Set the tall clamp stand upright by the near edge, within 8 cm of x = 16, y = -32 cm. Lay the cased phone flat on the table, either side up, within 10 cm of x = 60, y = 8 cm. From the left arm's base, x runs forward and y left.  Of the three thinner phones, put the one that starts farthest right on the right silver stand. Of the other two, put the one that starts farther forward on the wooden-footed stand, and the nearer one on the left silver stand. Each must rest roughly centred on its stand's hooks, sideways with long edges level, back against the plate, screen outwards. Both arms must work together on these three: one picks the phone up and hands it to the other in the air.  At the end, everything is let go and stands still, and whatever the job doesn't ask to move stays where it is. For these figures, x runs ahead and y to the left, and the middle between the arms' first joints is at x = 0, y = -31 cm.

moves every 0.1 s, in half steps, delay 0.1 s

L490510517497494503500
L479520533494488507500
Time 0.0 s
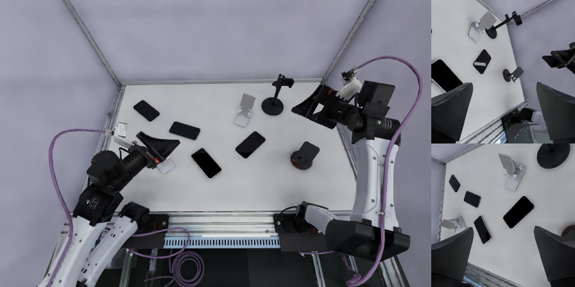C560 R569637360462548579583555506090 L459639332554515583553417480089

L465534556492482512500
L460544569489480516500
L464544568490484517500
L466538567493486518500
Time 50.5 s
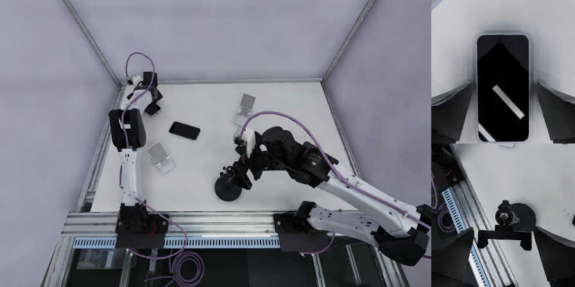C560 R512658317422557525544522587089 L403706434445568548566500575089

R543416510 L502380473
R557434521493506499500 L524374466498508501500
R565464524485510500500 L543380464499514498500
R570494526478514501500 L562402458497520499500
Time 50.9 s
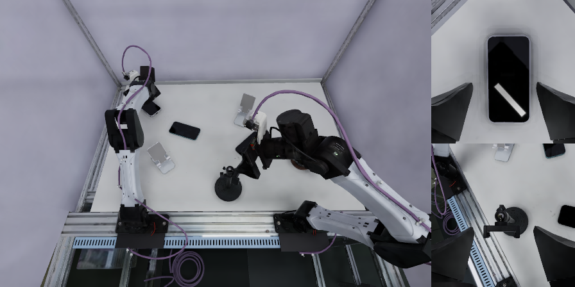C560 R517644322422554531549522585089 L403694431445568548567501575089

R548508510480506500500 L559446464493518499500
R539508509483504505500 L575484461488524497500
R536512513484504509500 L581506461485528496500
R544514527484512513500 L591512452482532495500
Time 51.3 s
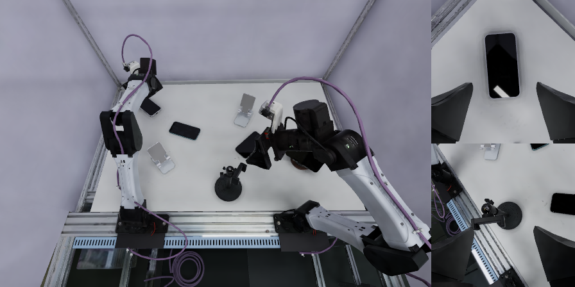C560 R527643327424555535557530576089 L412684426449568553573502568089

R535514522487508510500 L581496465489528494500
R530522520486506513500 L586482472495530493500
R531530521484506513500 L587482469497530493500
R541538530481512517500 L594492461493534494500
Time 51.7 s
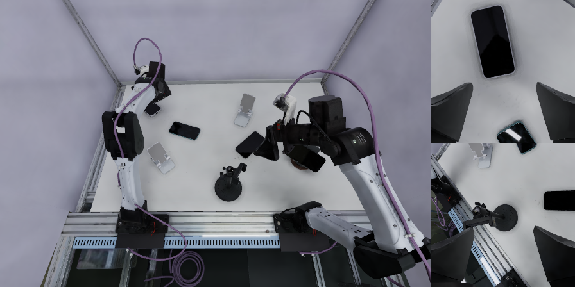C560 R533641333425552541562535570089 L422684421455571555580505559089

R530538524482508514500 L582492473495528493500
R527536523485508515500 L586494478497530493500
R527532528488508518500 L587496475497530493500
R538534538489514520500 L594502466495534493500
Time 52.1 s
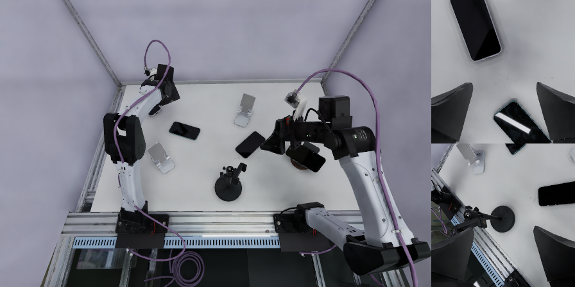C560 R540645338426550546567545559089 L434684416464573558588506547089

R529532533490510517500 L583496475497530493500
R527532532489510520500 L588494477499530492500
R528530534490510522500 L587496475499530492500
R539534540489516524500 L595500468497534493500
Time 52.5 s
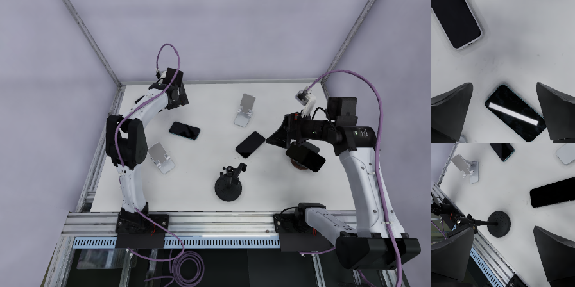C560 R546647343428547550569550552089 L444684412471575560593506536089

R529532533490512522500 L584500473495530493500
R523528527492510521500 L588498473497532493500
R519524524493508520500 L588500473497532493500
R525524528494512522500 L595502468495534493500
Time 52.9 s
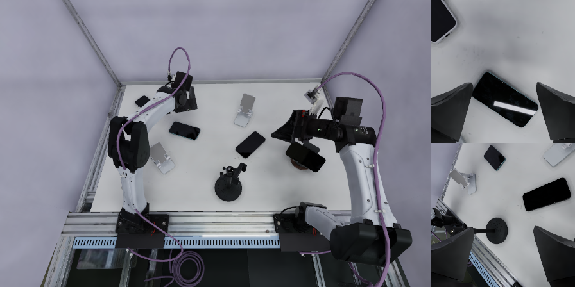C560 R551650349430544556570557543089 L455685408480576561597507523089

R520526522493508518500 L584500473497528493500
R519526518493508518500 L588500471497530493500
R516522517495506518500 L587504469495530493500
R519524518495508518500 L593504464495534493500
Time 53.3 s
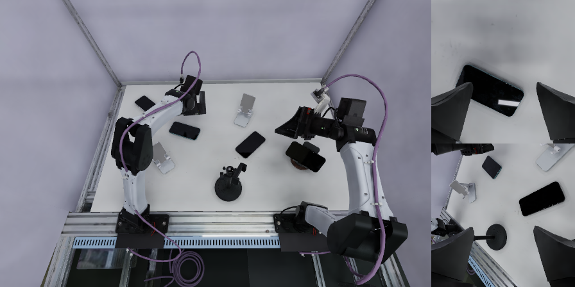C560 R555652354431540560569561538089 L466686404489578562599507510089

R514524513494506516500 L582502469495530493500
R512524512494504516500 L586504467495532493500
R514524512496504515500 L588508467495532493500
R517526514494504516500 L596510465494534496500
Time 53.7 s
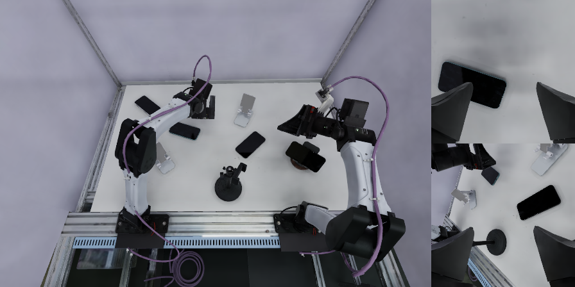C560 R558653357433538564568565534089 L477687399497579562600506496089

R513526510495504513500 L585510470494530496500
R510524509495502513500 L589512468494530496500
R509524505495502513500 L590516472493532494500
R512524508496504515500 L600518470493534494500
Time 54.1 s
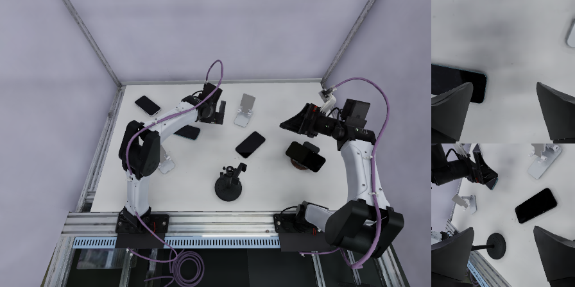C560 R561654359434536566567567531089 L488687394506579561598506483089

R511524504495502513500 L590518476493530494500
R508524503495502513500 L595520472491532495500
R508522503495502513500 L597520471492532497500
R509524505495502513500 L602520469492534497500
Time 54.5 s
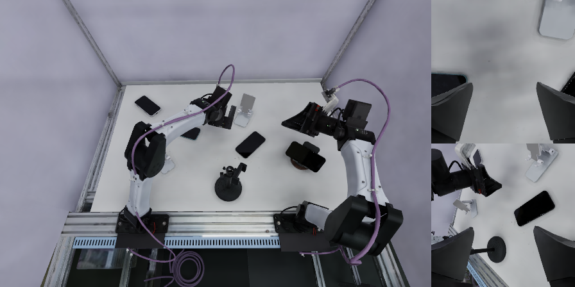C560 R563655361435534568566569528089 L499688390514580558595505470089

R508524503494502511500 L587522469490530498500
R507526501496502511500 L586526463488532498500
R507524501496502511500 L586528463489532500500
R507526501496502511500 L596528459489536500500
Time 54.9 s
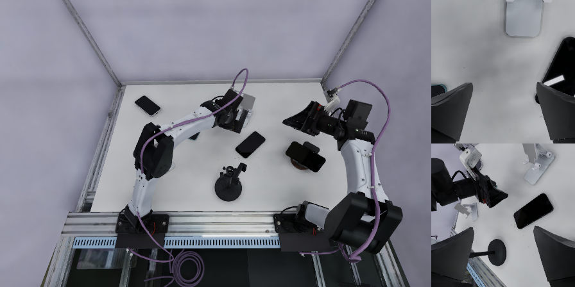C560 R564655363436533570565571526089 L511688387522580556590504458089

R506522499496500511500 L584526462489532500500
R506522499496500511500 L583528455487532501500
R506524498495500509500 L576526459487530501500
R503524497495500509500 L576526463489530500500
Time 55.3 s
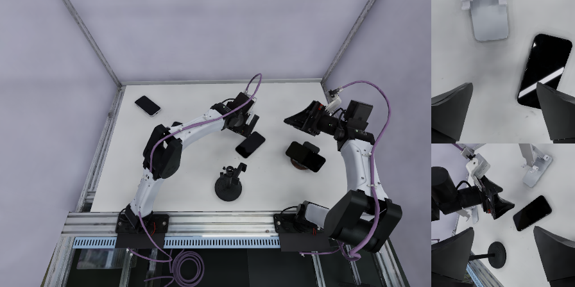C560 R565656364437532571565572525089 L522689383530580552584504446089

R502526495495498509500 L569526464489528500500
R502526495495498509500 L560528463487526501500
R501524493495498509500 L549526468487522501500
R499524492494498507500 L542524471489518500500
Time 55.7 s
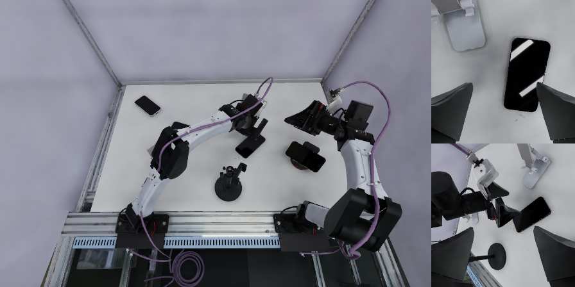C560 R566656365437531572564572525089 L531690380535581548578504437089

R498522490494498507500 L536524472490516502500
R498522490494498507500 L534524472490514502500
R499520492494498507500 L535524474489514500500
R500512496 L533524475489514500500
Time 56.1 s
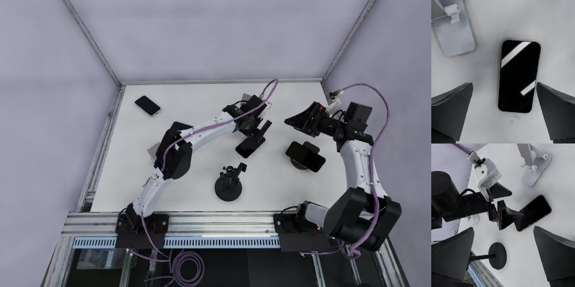C560 R566658364437531571563574524089 L534691379537581546575504434089

R499504498 L531524476489514500500
L527524477490512502500
L524522479492510501500
L517522479492510501500
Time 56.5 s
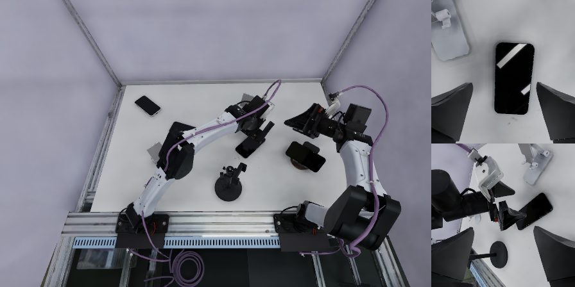C560 R566659364436530570561575524089 L537691378538581544573503431089

L514522481491508499500
L513522484489508500500
L513522484489506500500
L511520484492506501500
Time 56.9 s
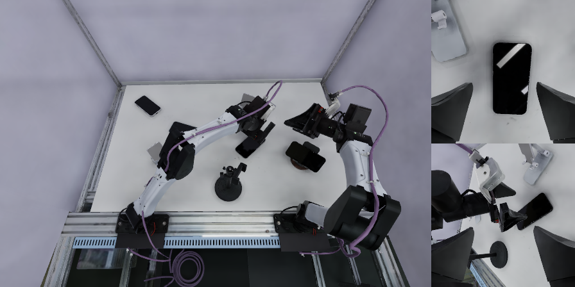C560 R566659364436530570561575524089 L538691377539582543572503430089

L508516488494504501500
L505506491
L505498496
hold
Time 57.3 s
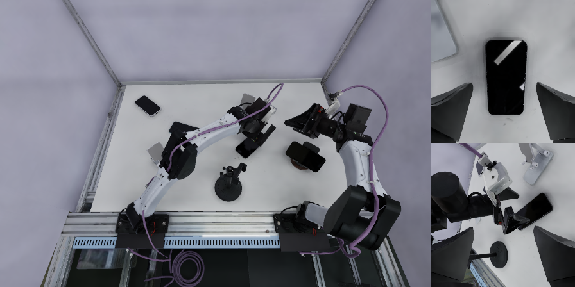C560 R566659364436530570561575524089 L539694375539583539570500429089

L502496504
hold
hold
hold
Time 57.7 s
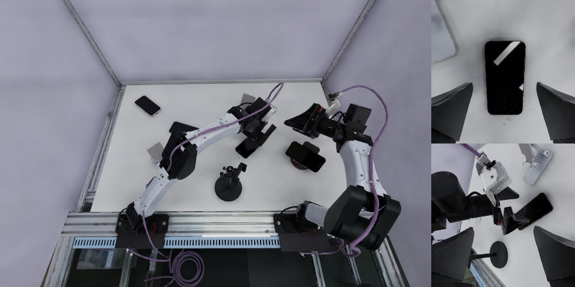C560 R566659364436530570561575524089 L539693375540583539570500429089

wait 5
L498514501
L500528500
L500542500
L500554500
L500548500
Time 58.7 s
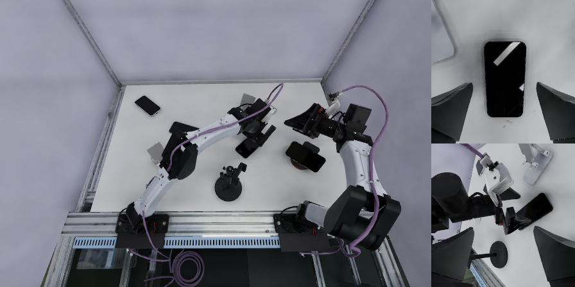C560 R566659364436530570561575524089 L539696375539583539570500429089

L503542501
L503536501
L502534499
L502534499
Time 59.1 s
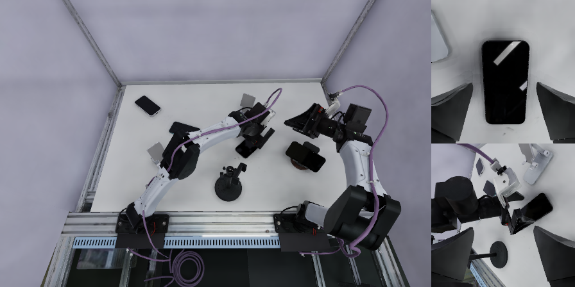C560 R566659364436530570561575524089 L539701376539583539570500429089

L502532499
L499534498
L498534496
L498530496
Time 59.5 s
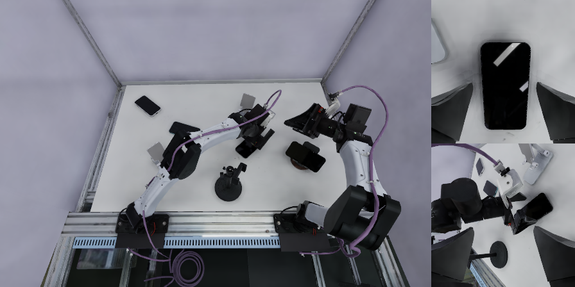C560 R566659364436530570561575524089 L539703376540583539570500429089

L498524496
L498520496
L498518496
L496518495
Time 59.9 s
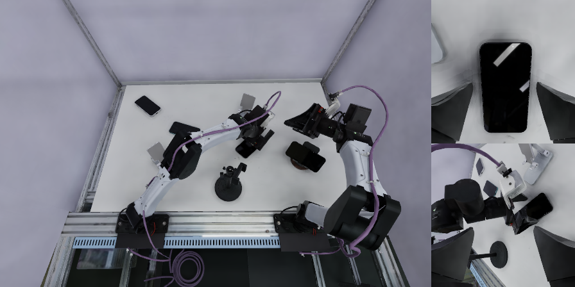C560 R566659364436530570561575523089 L540704376540583539570500429089

L496518495
L496516495
L499506498
L503498501
